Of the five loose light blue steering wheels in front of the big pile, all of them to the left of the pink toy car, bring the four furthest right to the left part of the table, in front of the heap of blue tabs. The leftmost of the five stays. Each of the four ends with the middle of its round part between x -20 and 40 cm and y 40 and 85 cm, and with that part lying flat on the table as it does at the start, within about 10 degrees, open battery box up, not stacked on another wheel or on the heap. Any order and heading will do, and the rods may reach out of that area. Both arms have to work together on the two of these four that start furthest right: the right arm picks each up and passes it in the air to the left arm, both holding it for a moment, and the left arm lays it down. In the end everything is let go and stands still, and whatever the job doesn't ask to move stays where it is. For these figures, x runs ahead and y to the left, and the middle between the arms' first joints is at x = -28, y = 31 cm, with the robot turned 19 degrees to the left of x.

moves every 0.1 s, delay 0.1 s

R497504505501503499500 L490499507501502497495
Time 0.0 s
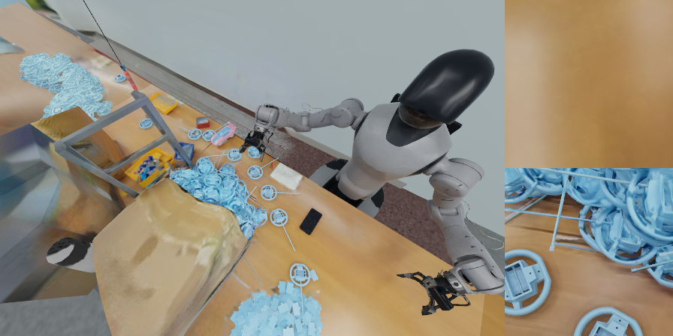C559 R498714389467561428411506546121e581716462 L655733238422558476470499595121e733721322

R494509509502505498500 L480498515501503494495
R493513513502507497494e505491518 L472495520500505493491e514488486
R492515515502509497494e506487523 L471495521501505493493e516484480
R492518518504509497493 L473497523501506491490
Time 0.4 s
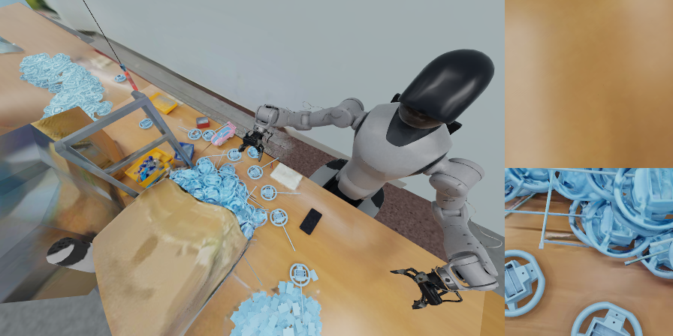C559 R495717392463562431416508553118e582715464 L647733244426564479473500596113e734719318

R492516517504508497500 L472497523501506491493
R491514516503508497495e503492512 L470495522501506492490
R491515516503509497500e503490514 L470494522501506493493e504481465
R492517516504508497495 L470494522500506493490e505475460
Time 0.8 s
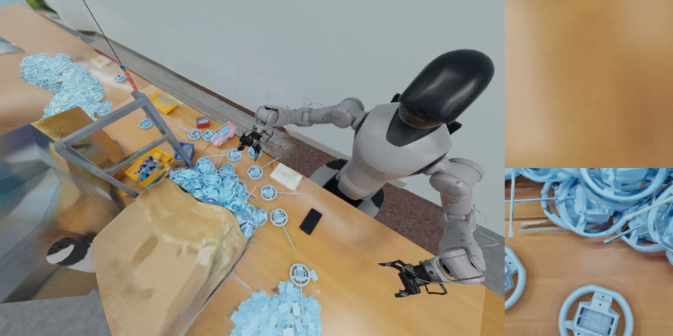C559 R491723399456567440424509565110e584713469 L635731254434574487480499598100e734714307

R493517515503508497500 L472497522500507491493
R492516515502508497495 L472497523501506492490
R492516515502508496500e501493508 L471495522501505493493e487477461
R492516515503509496495e500491509 L471495523500505494491e486474460
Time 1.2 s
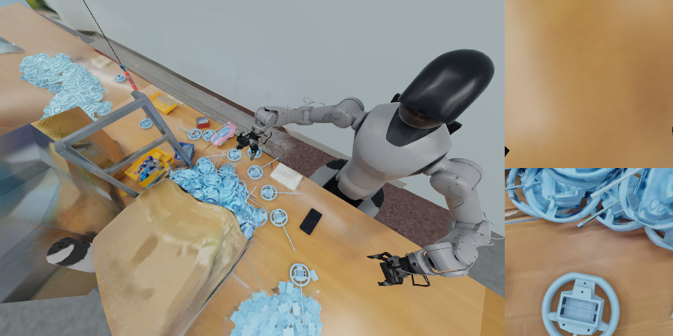C559 R487729405453570447433510573105e585711471 L624731263441581493486499599088e731707293

R493516516504508497500 L473497522499506493494
R492516515503508497494 L473499524501506494492
R492516515503509497500 L472498523501504495494e469493477
R492515515503509497495 L472498524501504496492e470492479
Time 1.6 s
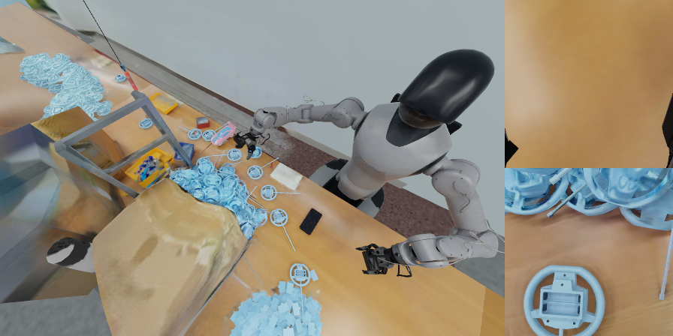C559 R484735412450575457443509582099e585709473 L613730273448586497492499600078e721703282

R491514514502508497500 L474499523500504496495
R491514515502508497495e496494503 L474500524500504497493
R491514515503508497500e496494503 L473501526501504498495e467499490
R492515515504508497494 L474502527501503498493e470494489
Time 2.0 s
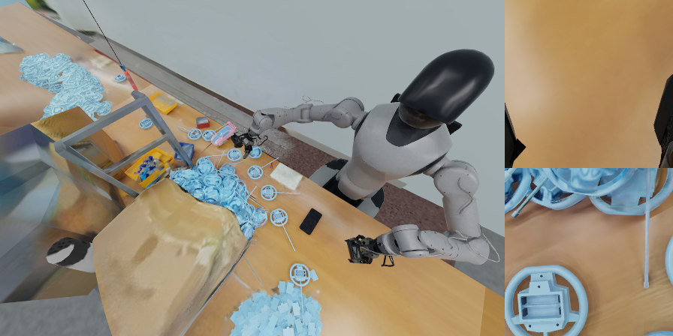C559 R481740417448578464452509587094e584709473 L605731281452588499497499600071e710703278

R492515515503509497500 L475502526500503498495
R492514514502508497495 L476503527501503498494
R491514515502508497500 L476504528
R490515515503508498500 L477505528501502500495e475494495
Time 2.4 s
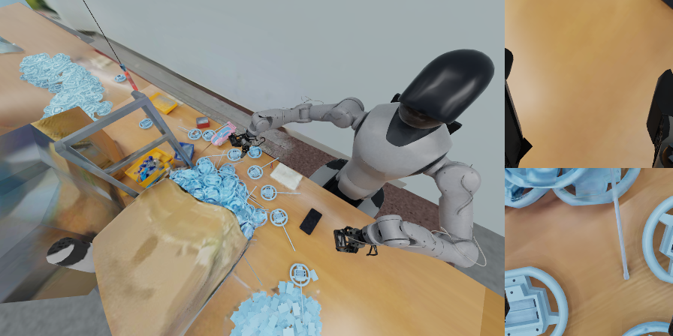C559 R478746423448581473463507593089e582708472 L595732291455589502499498600064e698702276

R491514514503508498500 L478506529501503500500e477490494
R492514514502507497495 L480507525499502500495
R491514515502506497495 L478507528500502501500
R491514515502506498495 L479507530501502502500
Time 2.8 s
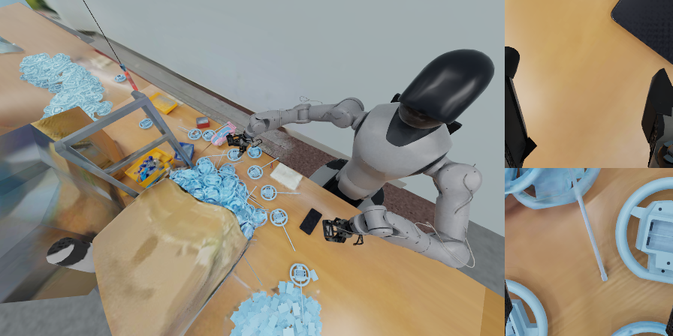C559 R474752429449584481473505596085e580708471 L587735303455589503502497600058e688702275

R491514515502506498500 L480508530500501503500e480494500
R491515515502506498500 L481509530500501503500e481492498
R491515515502506499500 L482510528499502502500
R491514514501505499500 L482510529500501503500
